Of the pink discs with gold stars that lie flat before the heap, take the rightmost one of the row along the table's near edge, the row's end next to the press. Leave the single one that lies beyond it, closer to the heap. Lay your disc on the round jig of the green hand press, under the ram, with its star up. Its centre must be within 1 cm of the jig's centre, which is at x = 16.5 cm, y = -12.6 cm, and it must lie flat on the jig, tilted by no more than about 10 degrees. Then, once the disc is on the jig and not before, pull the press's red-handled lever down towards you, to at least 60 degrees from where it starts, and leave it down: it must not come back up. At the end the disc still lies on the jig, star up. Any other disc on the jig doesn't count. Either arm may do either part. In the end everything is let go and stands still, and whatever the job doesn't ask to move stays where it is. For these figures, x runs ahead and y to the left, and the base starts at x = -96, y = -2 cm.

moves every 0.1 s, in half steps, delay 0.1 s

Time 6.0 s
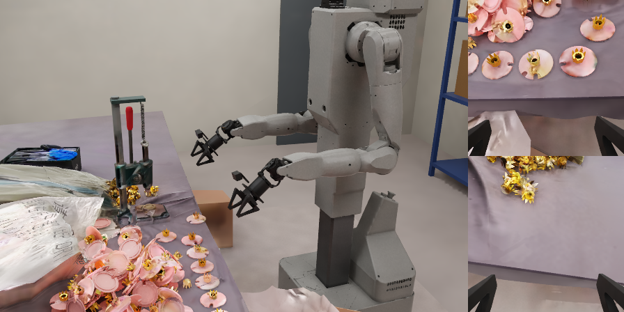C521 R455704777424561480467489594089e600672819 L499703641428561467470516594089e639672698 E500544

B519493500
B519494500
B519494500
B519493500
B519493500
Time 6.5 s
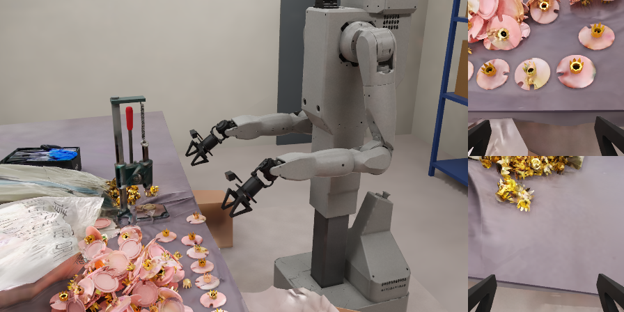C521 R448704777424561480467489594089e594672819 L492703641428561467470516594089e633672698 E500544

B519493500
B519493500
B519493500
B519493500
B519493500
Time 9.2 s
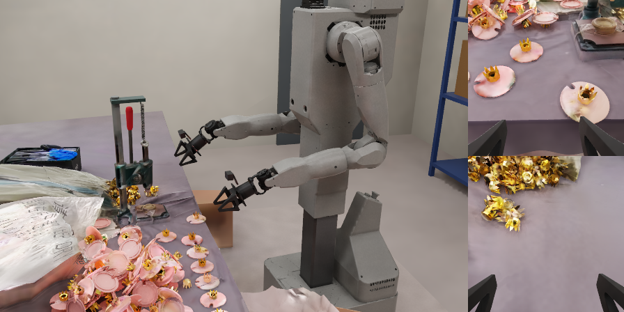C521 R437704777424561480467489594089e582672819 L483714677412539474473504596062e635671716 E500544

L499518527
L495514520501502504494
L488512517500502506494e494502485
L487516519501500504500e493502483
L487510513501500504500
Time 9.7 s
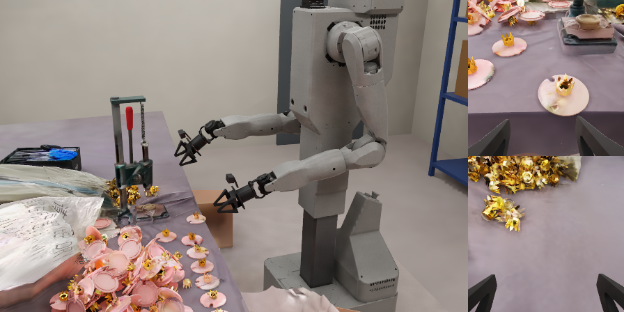C521 R437704777424561480467489594089e582672819 L482720685410536476475501597056e635671717 E500544

L487502506500500506500
L489504507
L490506509501500504500
L490504509
L490504509501500504500e494502485
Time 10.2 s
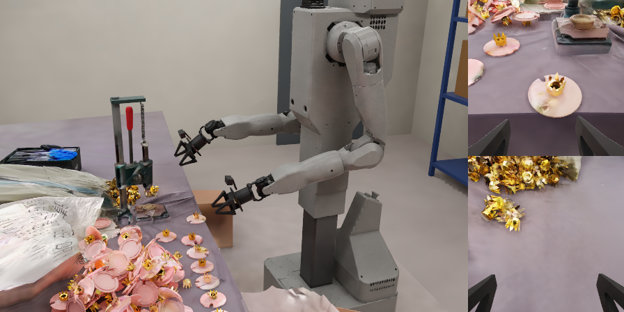C521 R437704777424561480467489594089e582672819 L481722686409533476474501597056e633671716 E500544

L494500506e497502484
L496498499
L499498491
L498498495
L497498497
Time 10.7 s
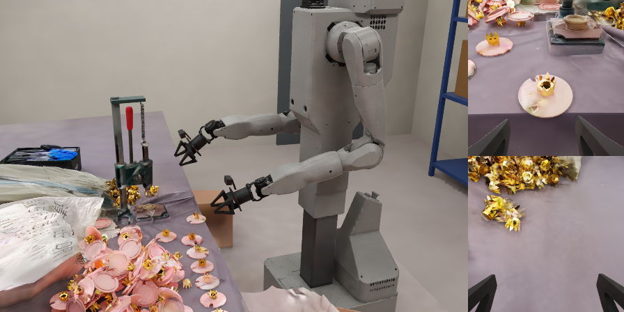C521 R437704777424561480467489594089e582672819 L480722688408532477475500597056e632671714 E500544

L499498497
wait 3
R498482495499496502500 L477500492
R495464490497490503500 L453498484
R491442484496484507500 L438498483
R487430483495484509500 L437498485
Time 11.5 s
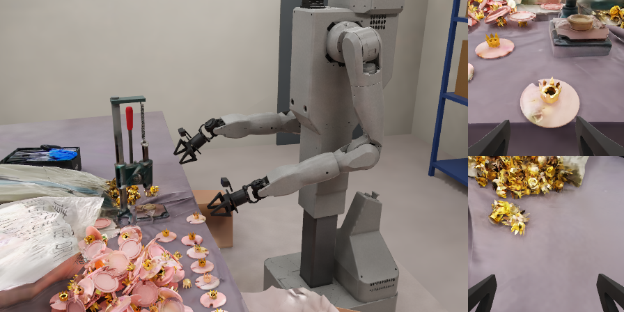C521 R436699775424559474461490592089e581672821 L473722684408532475474501597056e627672713 E500544

R487446487497488508500 L457500496
R487446481496486507492 L473504499e475500481
R486440472496482507492 L481506500e481500481
R483432471495482509495 L484514497
R479424469494482511500 L482506498500502500491
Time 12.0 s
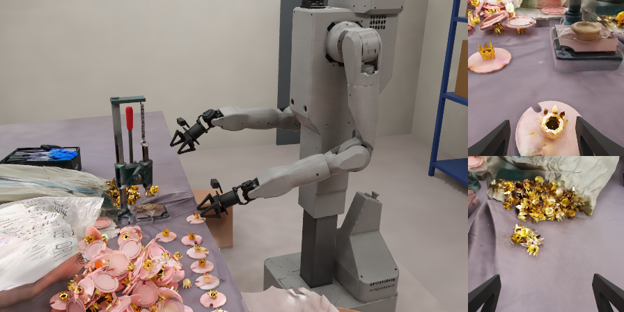C521 R433685769425554461449491586081e575671828 L466724682408532476474500597056e618672710 E500544

R477426467494482511500 L483502501500502500491
R478432465495482509500 L487502502500500500495
R477432463495482509492 L490504503500500500480
R476430460494482511492 L494502506500502500480
R476432460494482511500 L496502507502502501490e498500489
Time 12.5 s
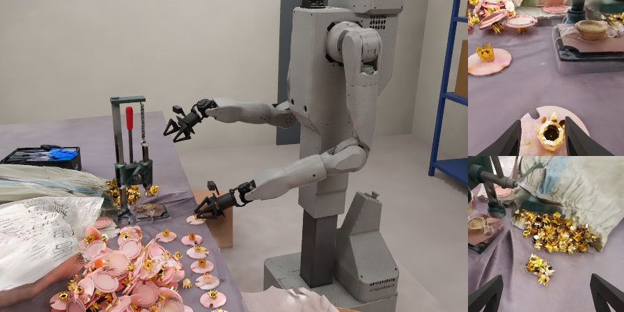C521 R429669759429546447436491577073e564668831 L463725681408532475474501597026e615672709 E500544

R476436460495482509500 L497500503502500501482
R474436459495482509500 L497500501500500500482
R473438457492482510500 L497502501498500499488
R473440457492482510493 L499502502500502500488
R473444455495482509493 L499500502500500500488
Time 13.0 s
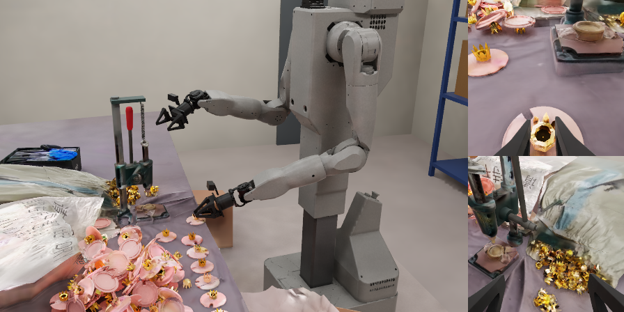C521 R424654748436537433425489566070e551665831 L462725682408532476475500597021e615672708 E500544

R473444455495482509500
R465432442492478510500 L496478505
R460426431492476512500 L492456504500502500490
R454420423491474514492 L471434509500504500490e494500487
R453420421490474516492 L453426514500506500490
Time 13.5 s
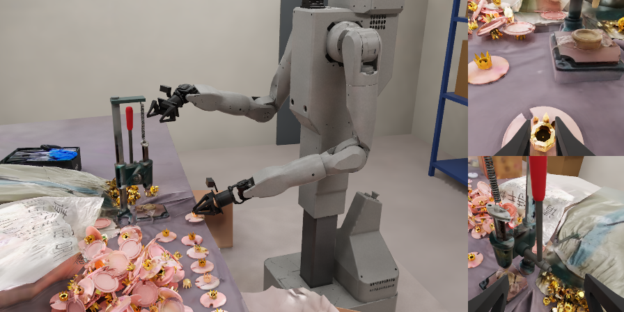C521 R417639732449527418414486549063e536659826 L461719683408531477475500597021e613672707 E500544

R457440433492480512493 L437438517
R470456445493484508500 L432452515
R479470457494486504500 L438470521500504500490
R484484465497490503500 L452484522
R486488474497494503500 L464494513
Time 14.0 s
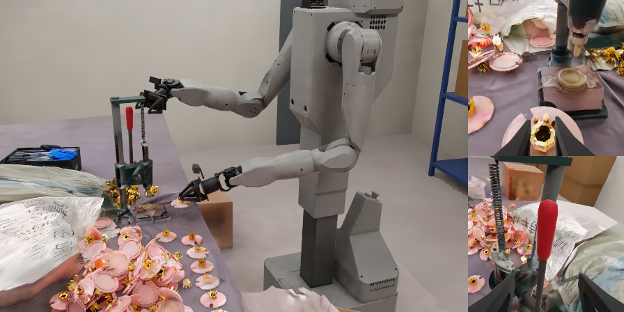C521 R410630719460520411409481537057e522653819 L446707686407530479478500598021e604671706 E500544

R491492478499494504500 L471500511
R494494481 L475504512
R494492485497496501500 L478500514e479496487
R496494488 L482498511500502500490e482496483
R496498488500496500500 L484500503
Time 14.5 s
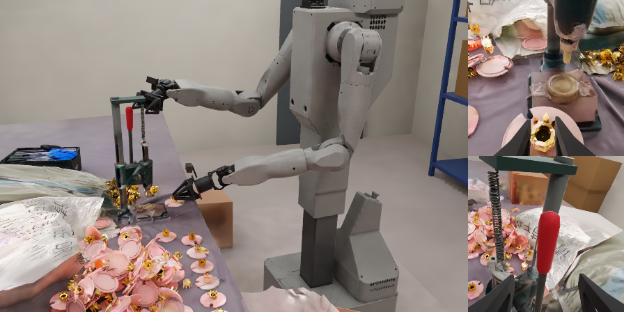C521 R408629715462518409408480534057e519651816 L441708690407531481480500598021e598670706 E500544

R496496486 L485502495
R496494488499498502500 L485500501
R497494490 L486496504
R498498493 L490494505
R499500496 L495496502e497498490
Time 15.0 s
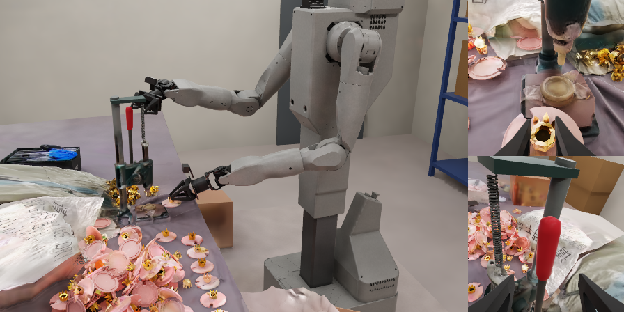C521 R407628713464518408408480533057e518650814 L438709690407532481480501598020e595670705 E500544

Le499500489
hold
hold
hold
hold
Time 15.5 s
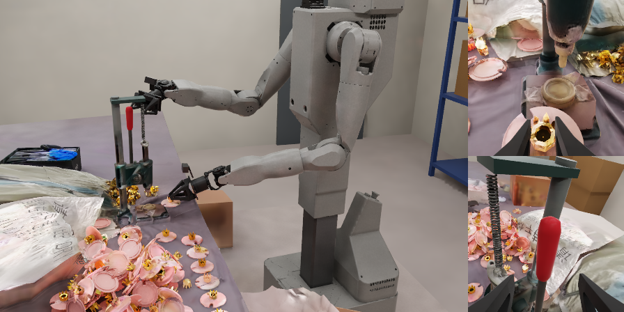C521 R407628713464517408408480533057e518650814 L438709689407532480479500598020e593669704 E500544

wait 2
L482496504
L462494506
L442498514500498500490
L433500523501496503490
L454500524
L463506517e457484496
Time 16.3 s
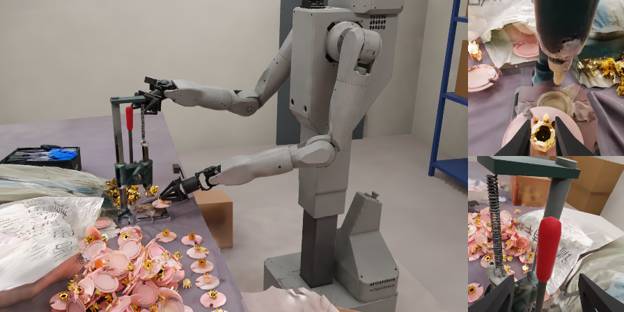C521 R407628713464517408408480532057e518650814 L426710692408532478477500597020e583666705 E500544

L466514505e458482488
L467520493499498497490
L474504491
L476498496
L481502500
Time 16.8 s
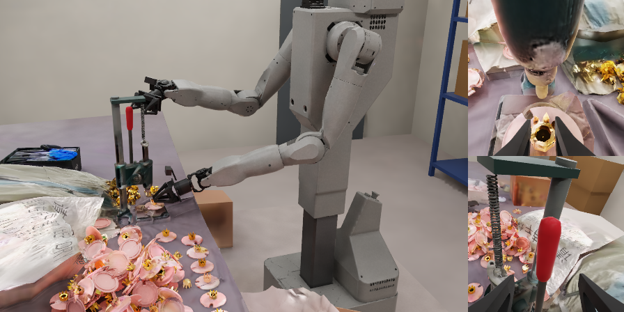C521 R407628713464517408408480533057e518650814 L420713692408531478477501597020e574663705 E500544

L482504496e478488484
L484502497e479488480
L484498490
L489504490
L491510495
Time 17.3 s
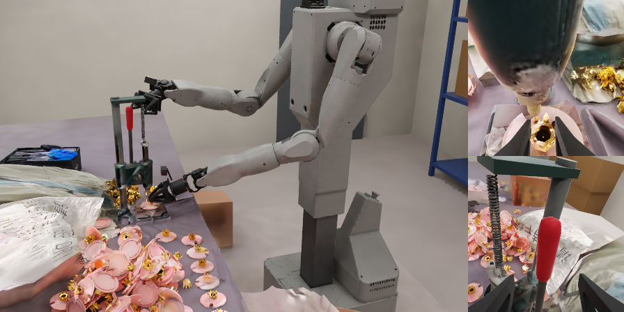C521 R407628713464517408408480533057e518650814 L416714692408531478477500597020e570660703 E500544

L496510499
L501510503
L503508503
L503508503e501500492
L501506503e499498491
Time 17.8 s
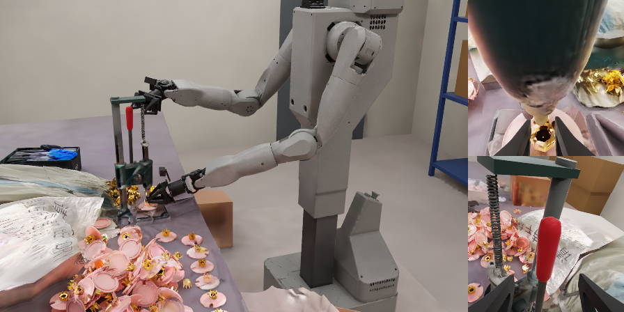C521 R407628713464517408408480533057e518650814 L415714691408531477476499597020e568659703 E500544

L503506499
L501502496
hold
L503502499500500500521
L501502496500500500521
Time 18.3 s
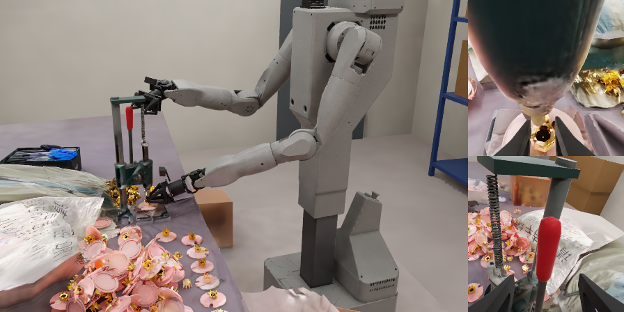C521 R407628713464517408408480533057e518650814 L415714691407531478476500597024e568659702 E500544

L501500498500500500517
L499498504
L496494505
L499496504
hold
R497504490 L518494504500504500500
R492510480 L537490510501508498500
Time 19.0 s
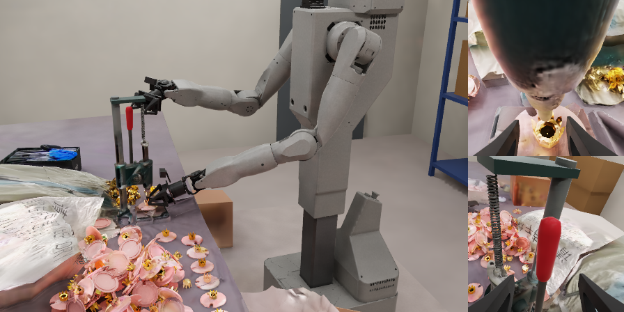C521 R407629713464517408408480533057e517649813 L416713691407530478477500597040e571661701 E500544

R488514468 L562492511499510497500
R486514461 L576496505499512497500
R489508471 L563502502499510497500
R491506471497500501494 L563496496499510497500
R487508470497500501494 L566484497501512498500
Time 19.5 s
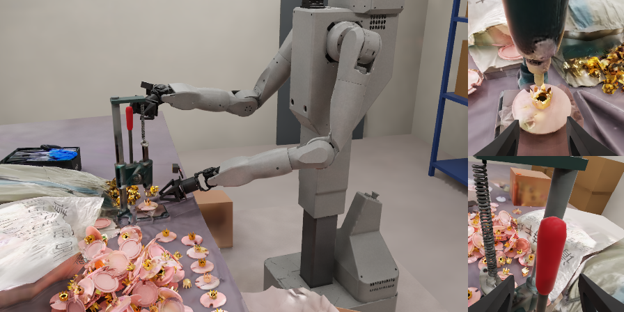C521 R404632706464516408408480532054e516648808 L430711693406532487486500599040e587667695 E500544

R483510469 L570472498499514502500
R489506469 L574484487499512497500
R491500476 L570486481499512497500
R492500480 L562486479499512497500
R494502487 L543486485498508499500
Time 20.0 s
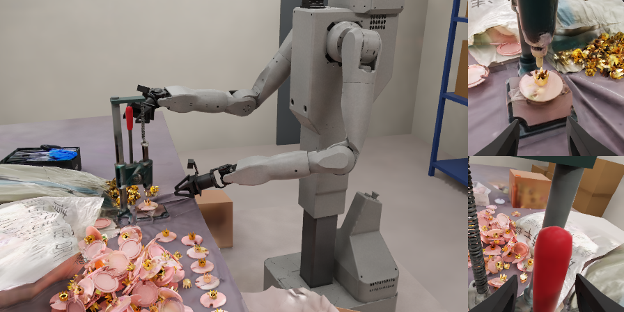C521 R401634699464516408407481533051e514646802 L445704693405531499499500600040e603669686 E500544

R497500490 L531486483498506499500
R497500495 L525486481501506498500
R497500497 L520484484
R497500495 L518488479498502499500
R499500496 L515492488
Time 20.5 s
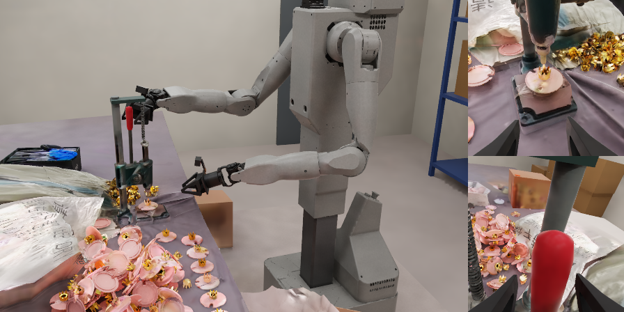C521 R401634698464516408407481533051e513645801 L451700689405531503503500600040e610668680 E500544

R499500496 L513494492501504498500
L512494489
R499500497 L513494487500502500500
L513494487498502499500
L508498494
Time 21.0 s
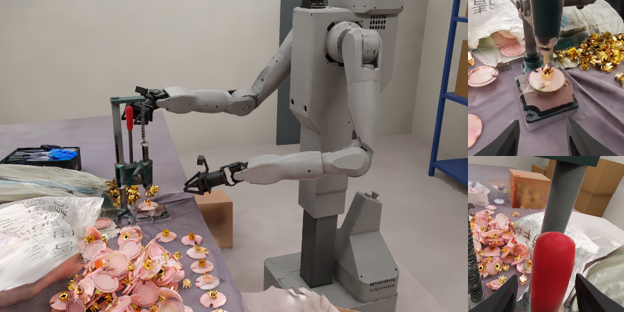C521 R401634697464516408408481533051e513645800 L453699688405531505506500600040e612668677 E500544

L503498497
hold
hold
hold
hold
hold
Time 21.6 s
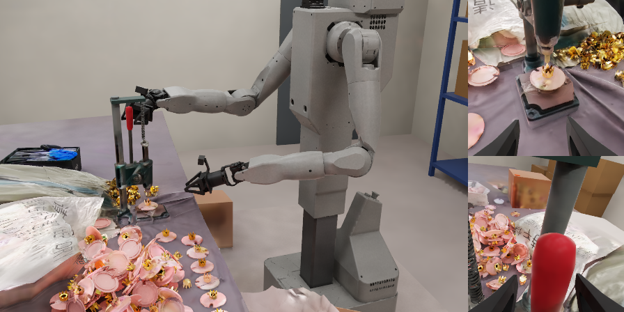C521 R401634697464516408408480533051e514646802 L454699687405532505506501600040e613668676 E500544

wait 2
R521502505503502503490
R543504510506502508490
R566512516506498513500
R577530522508496515500
R566530518507496511500
R566540518507496511500
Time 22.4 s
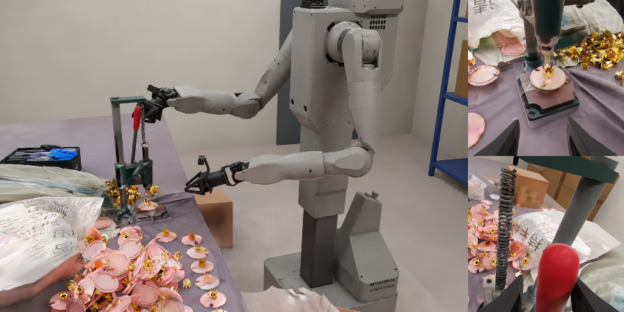C521 R412633701461515409412467533041e521652809 L454699687405532505506501600040e613668676 E500544

R569538519508496515500
R576548524509496516500
R577558522509494516500
R571562520511494516500
R570562517511494516500
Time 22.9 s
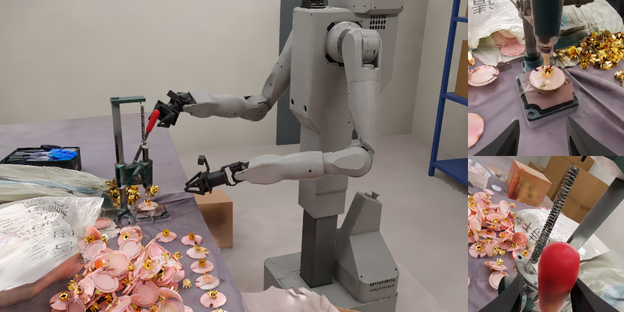C521 R426640707458512410419450531041e532658821 L454699687405532506506501600040e613668676 E500544

R568568517512494515504
R564572517511496516500
R562574517511496516500
R556578517511496518500
R550580515513494519500
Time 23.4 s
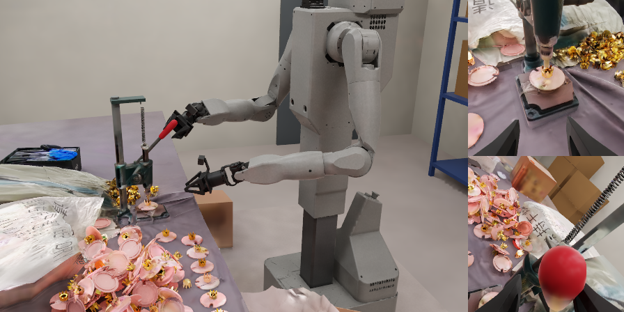C521 R439653711457511410430433525044e541661832 L454699687405532506506501600040e613668676 E500544

R548582514513496517500
R542584512513496519500
R536586512513496519500
R527572509511496512500
R520564509509498511500
